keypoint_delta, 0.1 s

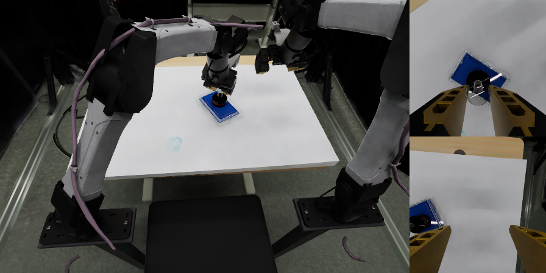R 243 445 606, -6 92 39, 99 0 17, 93. L 65 491 556, 14 94 31, 91 0 -42, 32. Camera 579, 2 80 59, 100 -3 0

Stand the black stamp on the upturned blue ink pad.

R500502501495501499504500500 L500500499487501507510500496
